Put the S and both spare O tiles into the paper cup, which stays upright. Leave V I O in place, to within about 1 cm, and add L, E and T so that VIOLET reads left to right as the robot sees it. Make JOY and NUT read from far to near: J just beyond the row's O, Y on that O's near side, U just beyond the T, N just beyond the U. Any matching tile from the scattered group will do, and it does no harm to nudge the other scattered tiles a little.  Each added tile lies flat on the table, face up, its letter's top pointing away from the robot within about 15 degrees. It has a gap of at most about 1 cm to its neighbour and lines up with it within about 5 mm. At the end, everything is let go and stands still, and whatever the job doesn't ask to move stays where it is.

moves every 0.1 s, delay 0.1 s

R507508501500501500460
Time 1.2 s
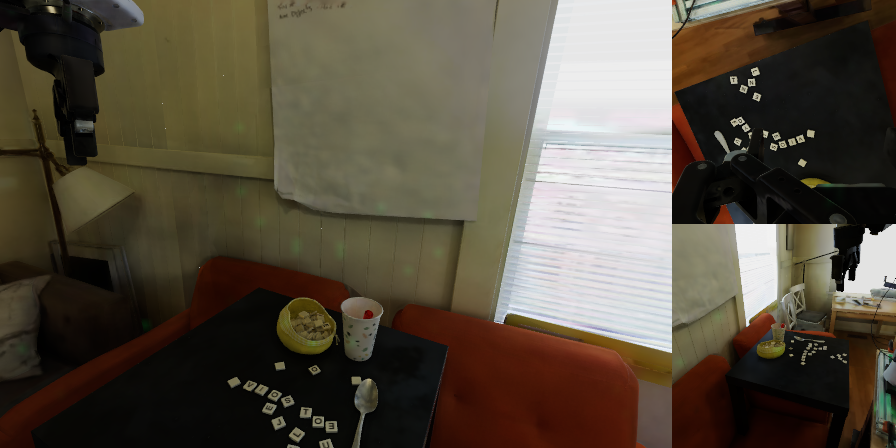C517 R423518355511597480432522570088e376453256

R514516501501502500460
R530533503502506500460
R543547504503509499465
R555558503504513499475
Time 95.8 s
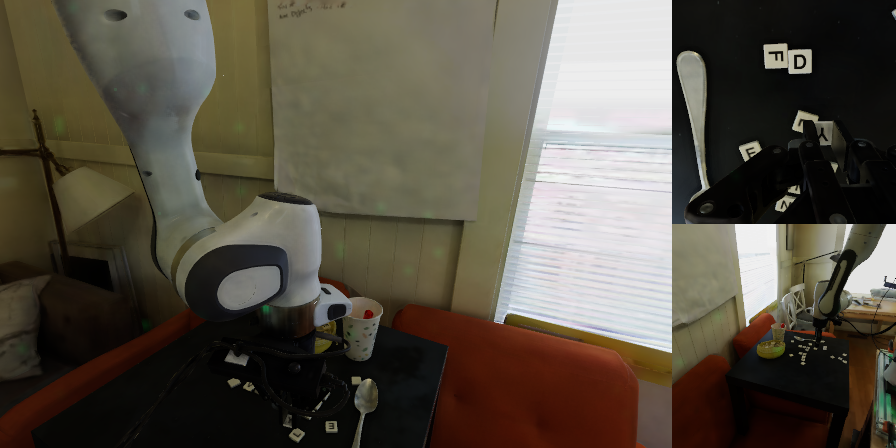C517 R489610353502600501404502527017e439452312

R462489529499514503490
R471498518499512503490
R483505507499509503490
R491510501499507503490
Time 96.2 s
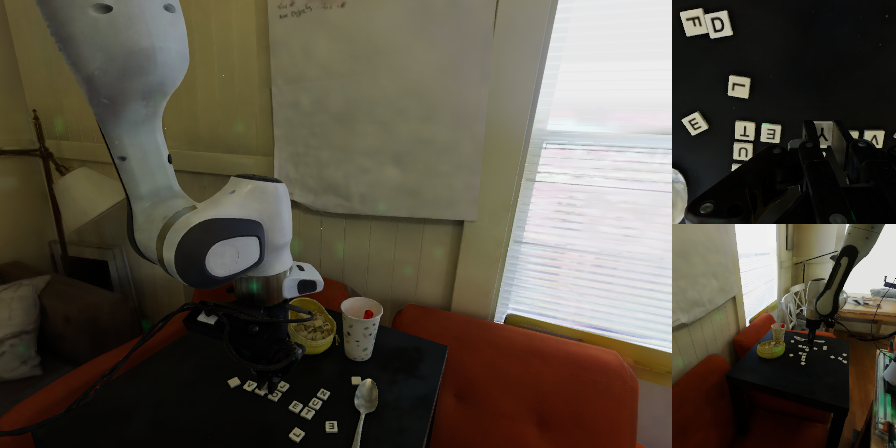C517 R478608364502600501408501539017e433451314

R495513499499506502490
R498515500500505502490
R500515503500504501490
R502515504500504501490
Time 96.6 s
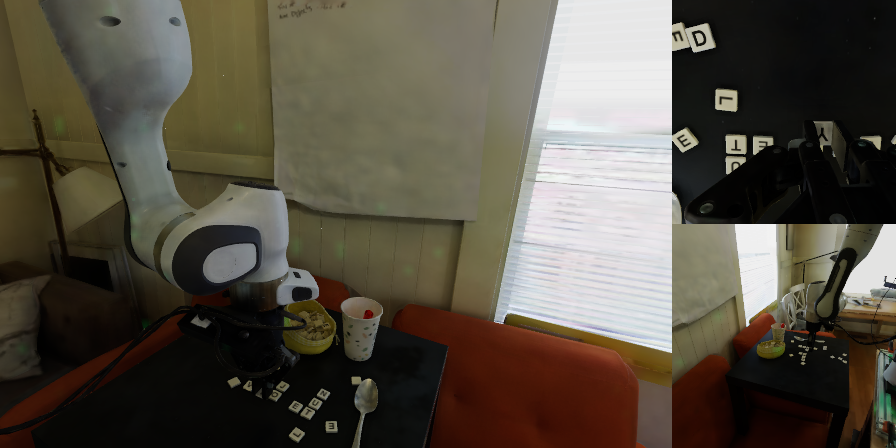C517 R477611363501600500410501543017e434452316

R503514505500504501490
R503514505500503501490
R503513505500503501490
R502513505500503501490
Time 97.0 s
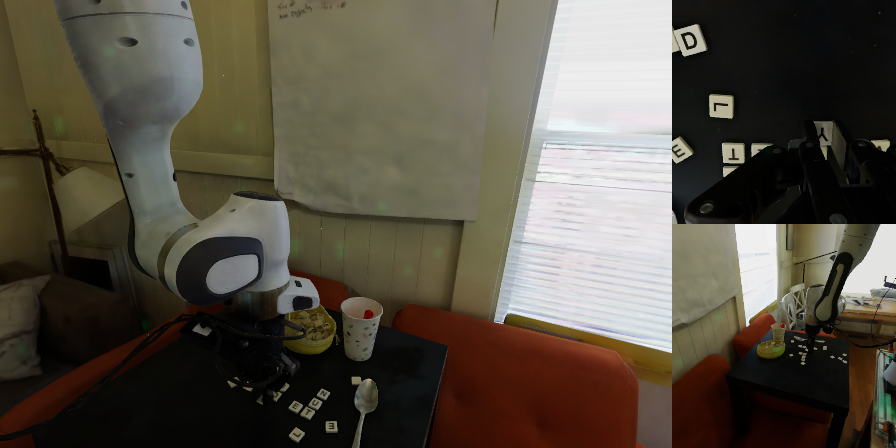C517 R478615364500600500411500546017e437454319

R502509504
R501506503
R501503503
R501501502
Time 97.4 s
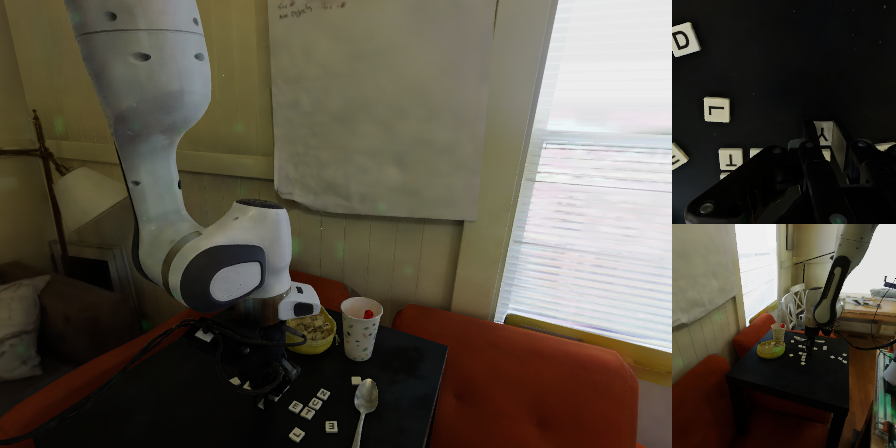C517 R478617364500600499412500547017e438456320

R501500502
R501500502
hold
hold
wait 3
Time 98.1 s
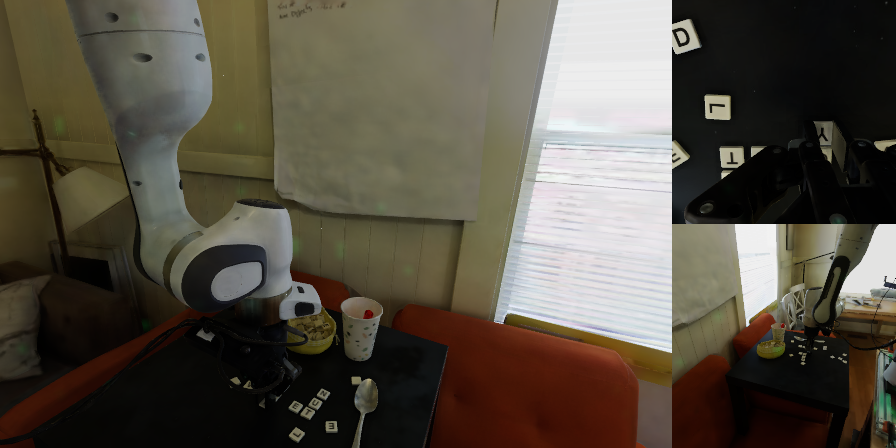C517 R478617364500600500412500547017e438456321

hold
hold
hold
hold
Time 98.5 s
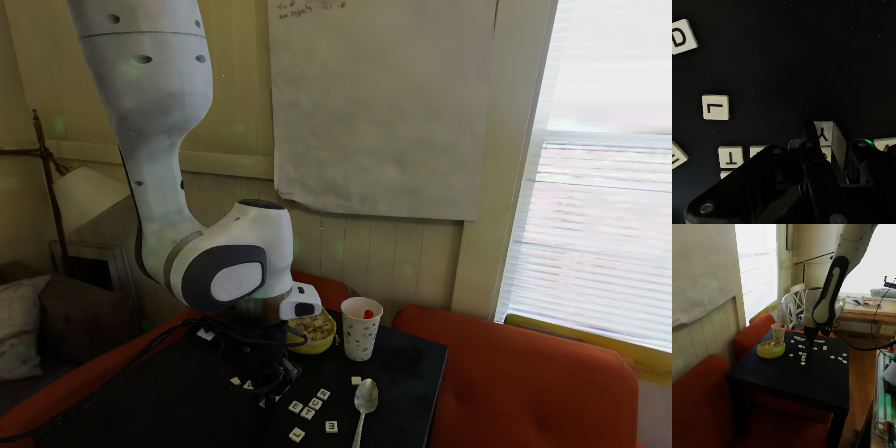C517 R478617365500600500413500548017e439456321

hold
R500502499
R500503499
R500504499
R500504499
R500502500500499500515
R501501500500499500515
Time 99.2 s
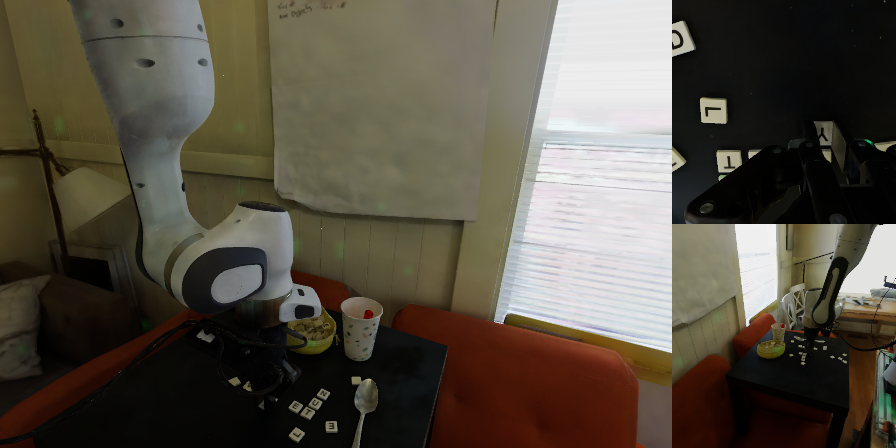C517 R478618365499600499412500548017e439456322

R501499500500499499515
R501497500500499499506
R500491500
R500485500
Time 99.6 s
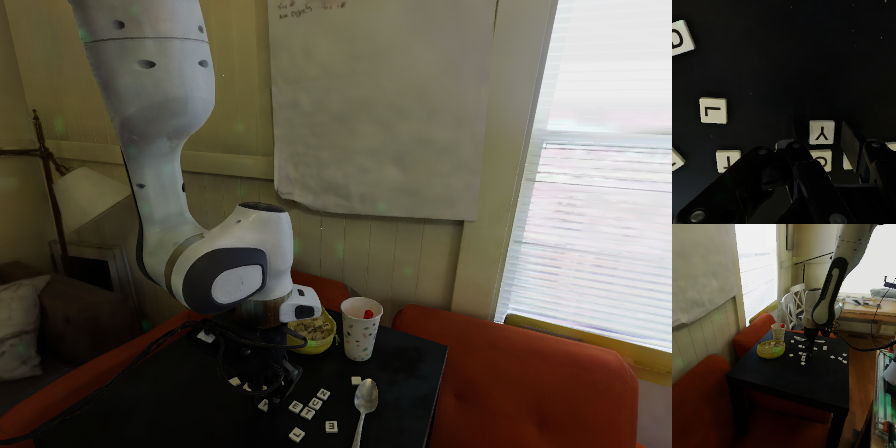C517 R478618365499600499412500548032e439456322

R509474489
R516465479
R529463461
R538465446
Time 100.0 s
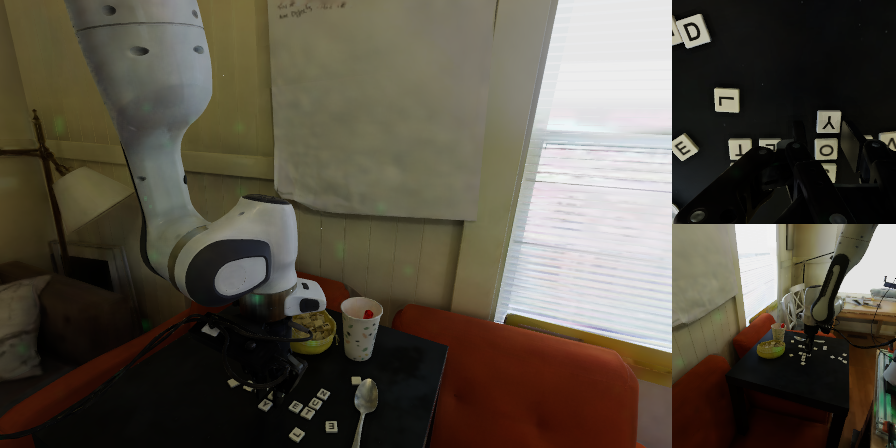C517 R481614364500600500412500548032e438455319

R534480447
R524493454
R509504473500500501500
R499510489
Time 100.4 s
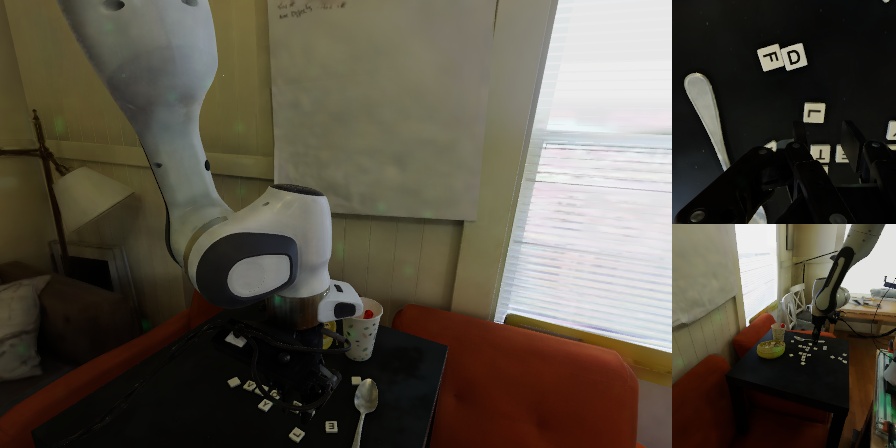C517 R494609350501600500413501548032e438452311

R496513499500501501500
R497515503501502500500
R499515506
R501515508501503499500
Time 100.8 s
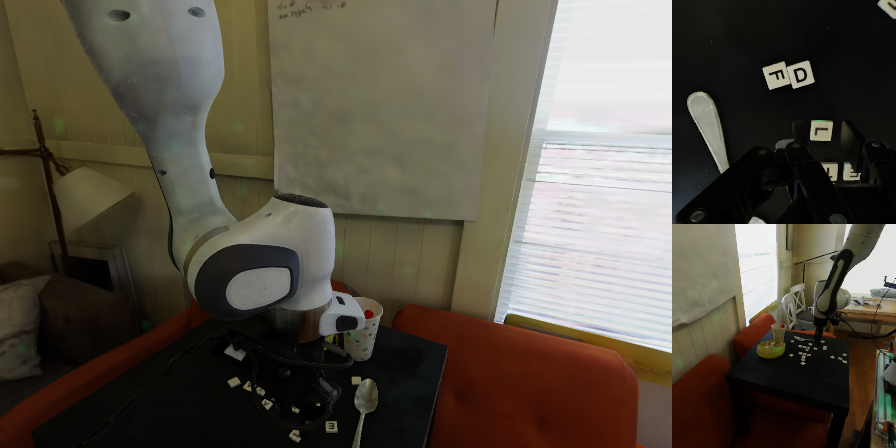C517 R493613348499600499413500549032e441453312

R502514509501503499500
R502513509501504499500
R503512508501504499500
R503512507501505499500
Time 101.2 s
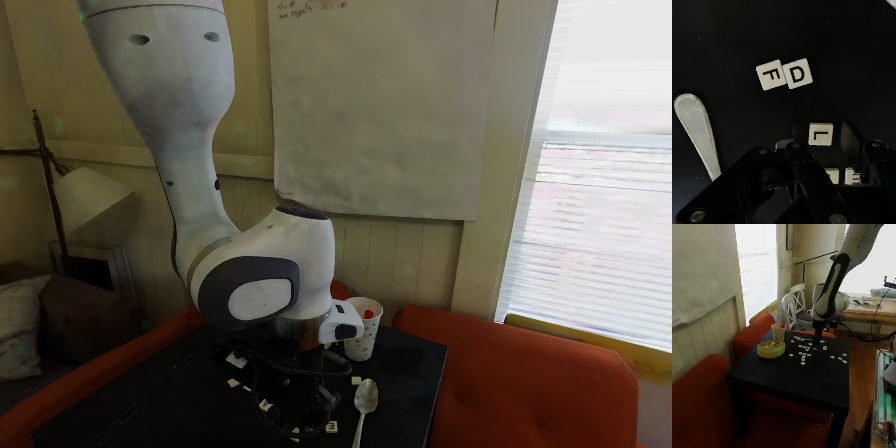C517 R493616349498600499413499550032e443455314

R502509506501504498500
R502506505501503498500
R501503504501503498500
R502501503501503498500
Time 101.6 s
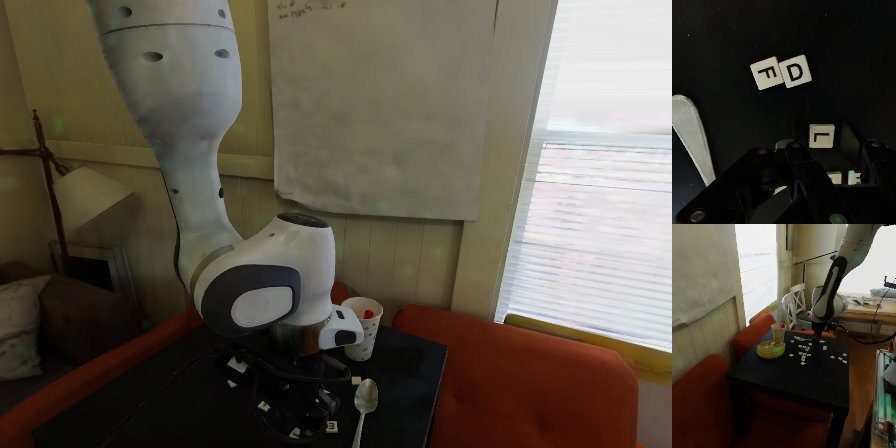C517 R493619350498600499414499551032e445457316

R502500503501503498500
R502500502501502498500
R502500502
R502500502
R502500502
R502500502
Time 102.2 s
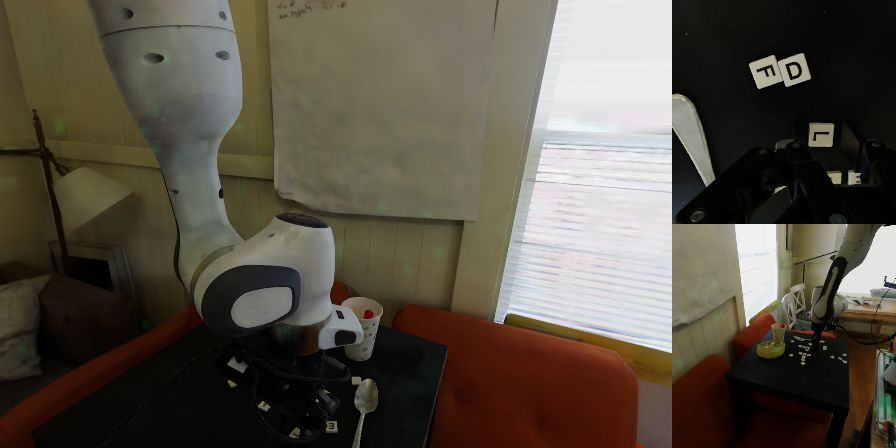C517 R493618351499600499414499552032e445457316

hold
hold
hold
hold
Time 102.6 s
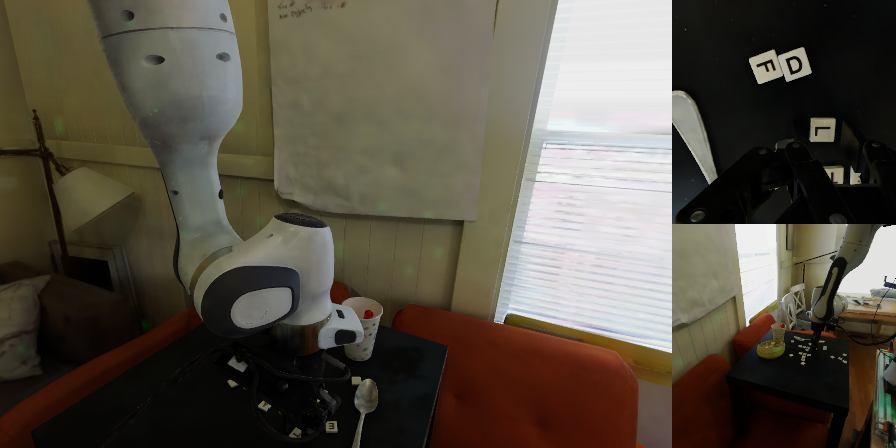C517 R494619352500600500415500553032e445457316

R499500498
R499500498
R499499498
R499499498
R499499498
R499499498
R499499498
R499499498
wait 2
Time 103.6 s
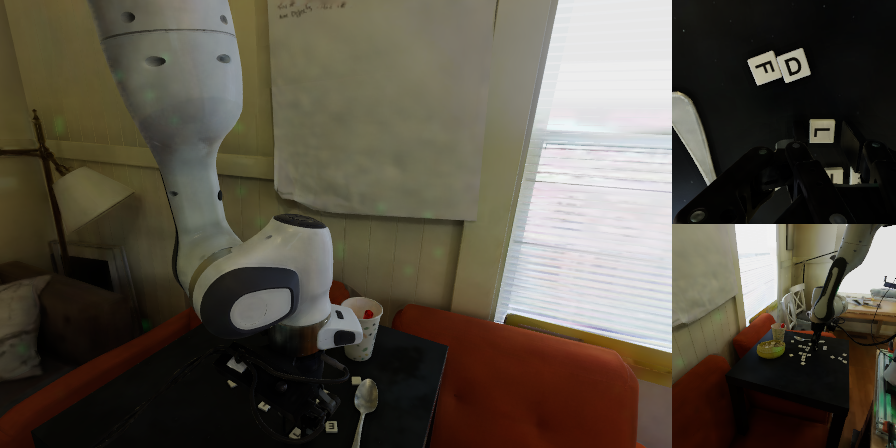C517 R493619351500600500415500553032e445458317

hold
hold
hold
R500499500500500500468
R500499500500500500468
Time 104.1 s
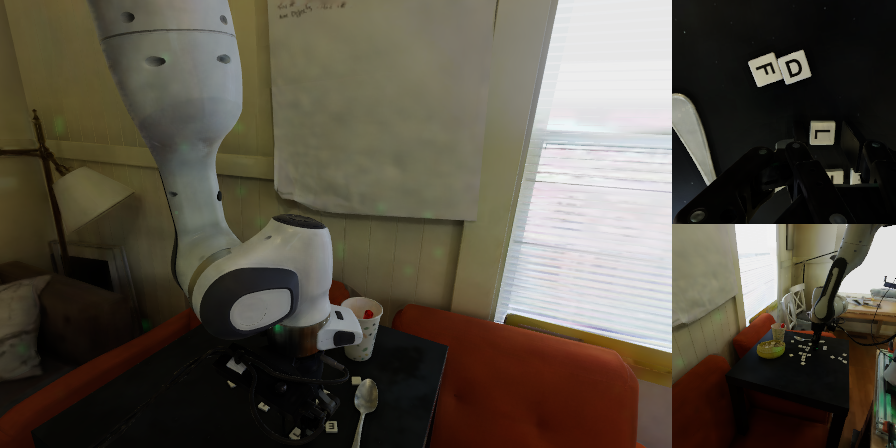C517 R493619351500600500415500553030e445458316

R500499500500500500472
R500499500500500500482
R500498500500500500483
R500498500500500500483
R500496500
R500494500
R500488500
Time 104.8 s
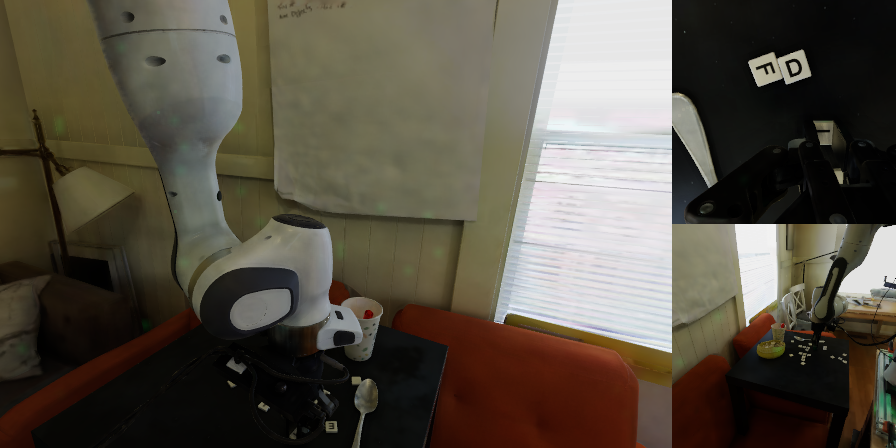C517 R493619351500600500415500553017e445457316

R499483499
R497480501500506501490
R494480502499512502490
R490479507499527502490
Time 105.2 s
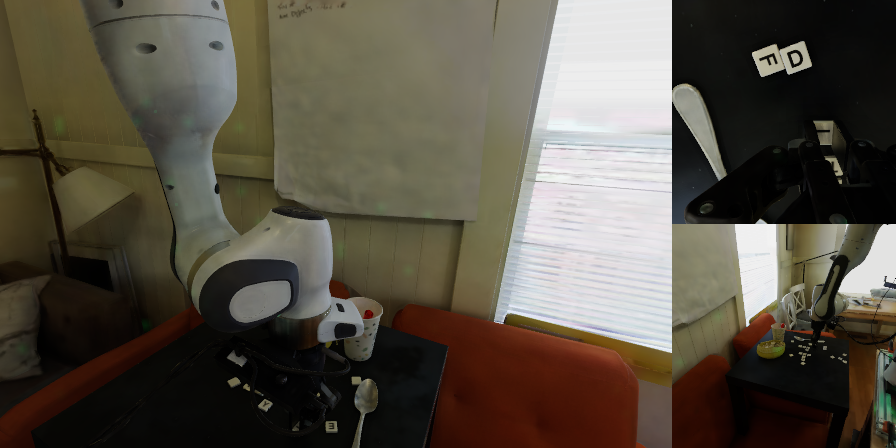C517 R495615352502600501418501557017e442455315

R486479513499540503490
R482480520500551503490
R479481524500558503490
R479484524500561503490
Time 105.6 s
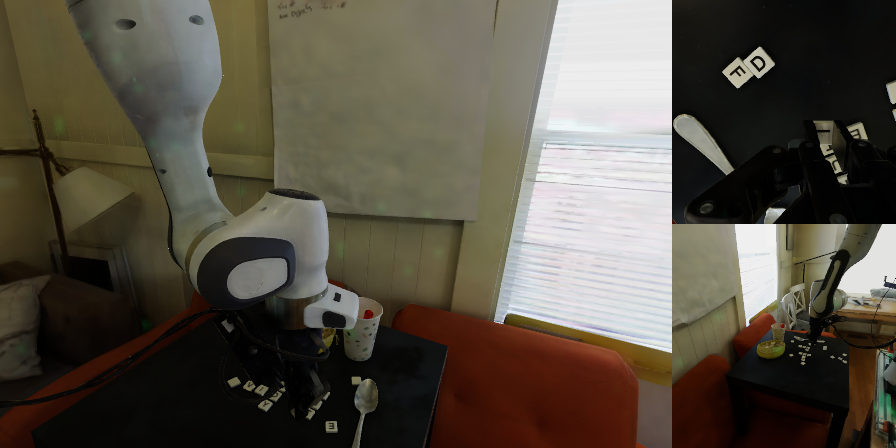C517 R493610356502600500445501584017e438453315

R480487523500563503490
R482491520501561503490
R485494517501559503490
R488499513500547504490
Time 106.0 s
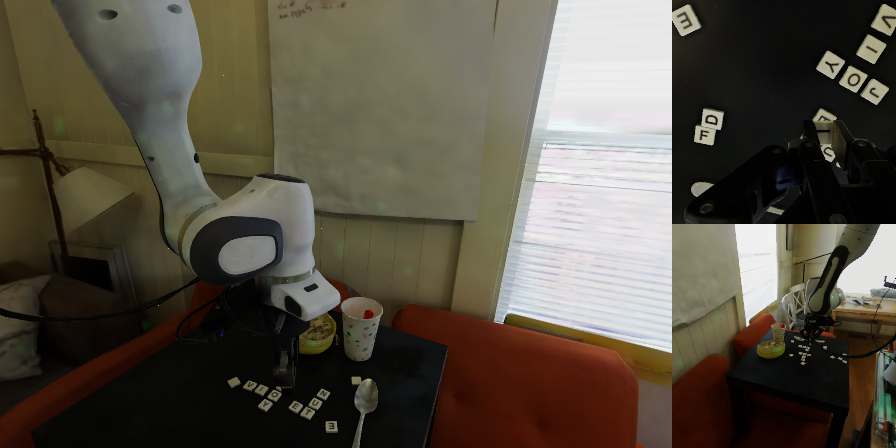C517 R488607363503600501505499600017e432452318

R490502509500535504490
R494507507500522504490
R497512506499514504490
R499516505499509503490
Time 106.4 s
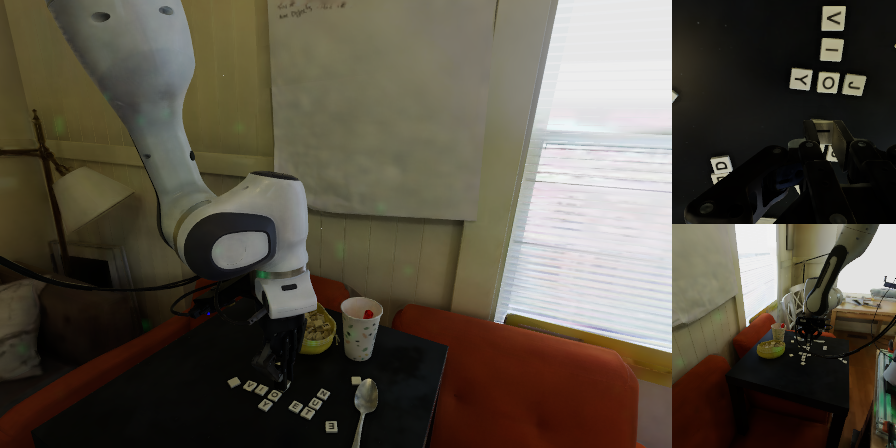C517 R485607365502600501540498592017e430452320

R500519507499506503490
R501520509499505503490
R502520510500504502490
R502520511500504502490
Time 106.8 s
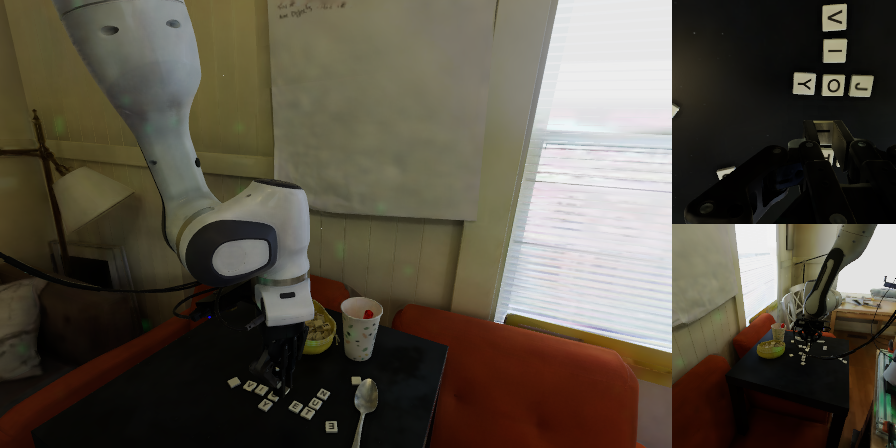C517 R485610364501600500544500590017e431453322

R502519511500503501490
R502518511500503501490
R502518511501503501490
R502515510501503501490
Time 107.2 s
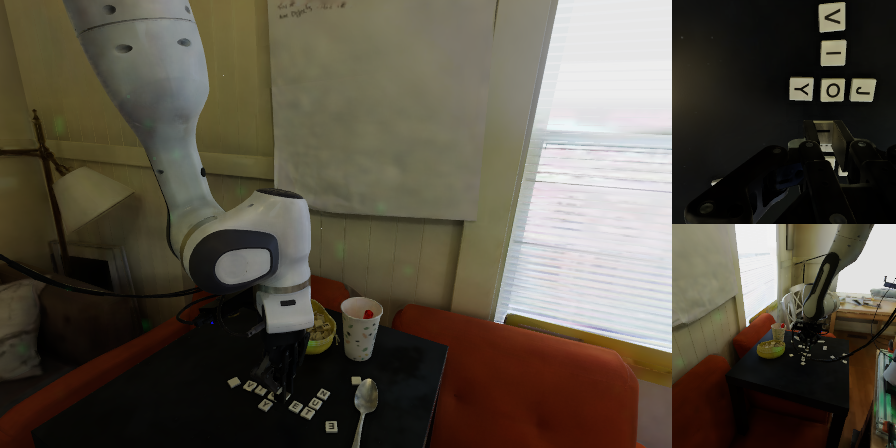C517 R486614365501600499546500589017e433456325

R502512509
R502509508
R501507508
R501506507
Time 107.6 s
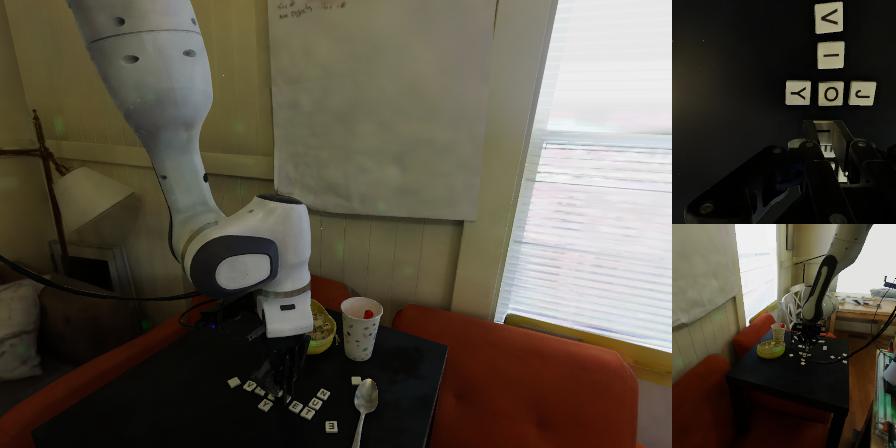C517 R486615366501600500547500588017e434457327

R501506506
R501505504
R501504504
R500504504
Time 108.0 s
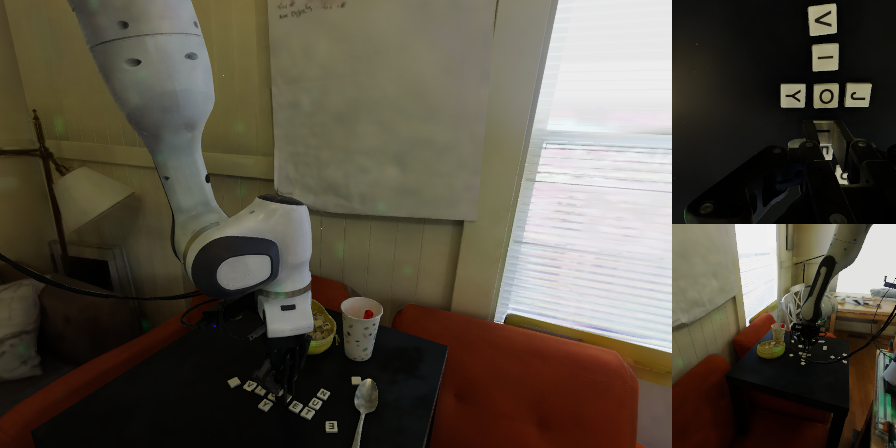C517 R486616367501600500548500588017e434457327

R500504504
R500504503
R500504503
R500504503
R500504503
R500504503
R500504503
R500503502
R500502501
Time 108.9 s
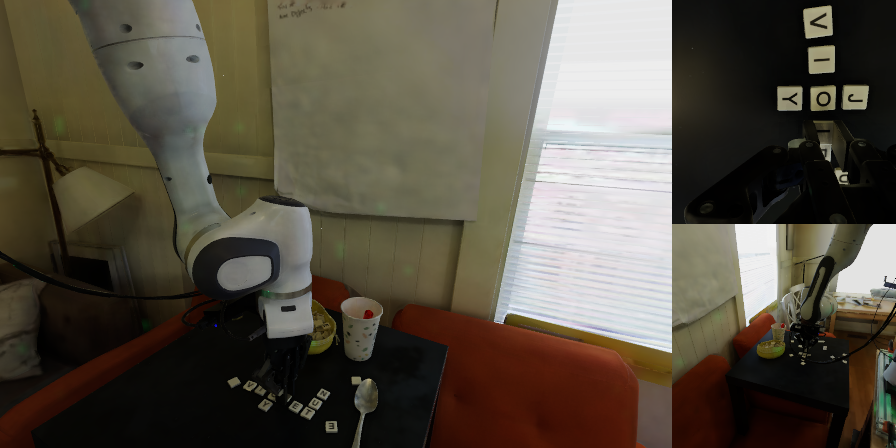C517 R486617368501600500549500587017e434458328

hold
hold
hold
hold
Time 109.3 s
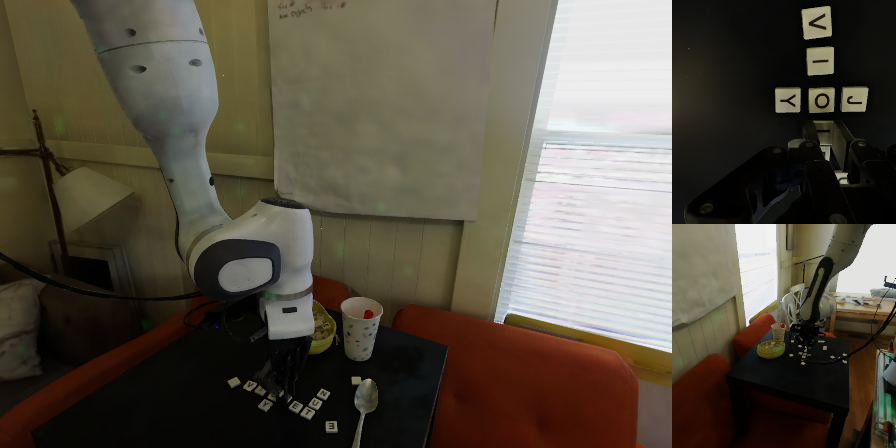C517 R486617368500600500548500588017e435458328

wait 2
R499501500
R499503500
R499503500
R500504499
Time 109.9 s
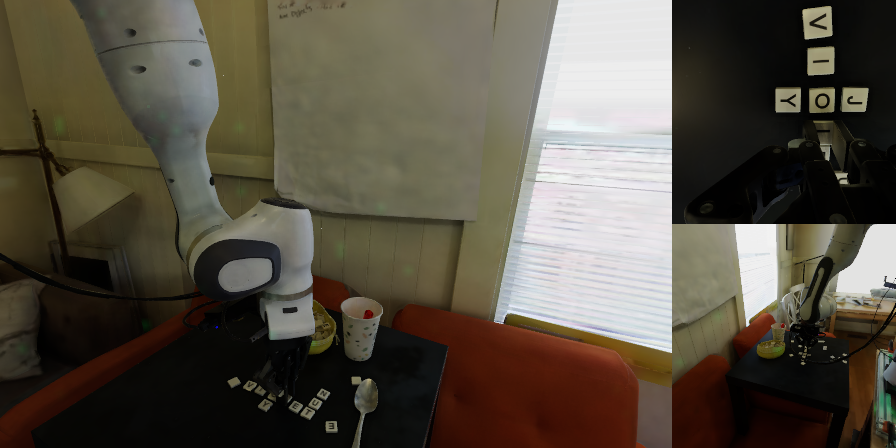C517 R486617368500600500548500588017e435458328

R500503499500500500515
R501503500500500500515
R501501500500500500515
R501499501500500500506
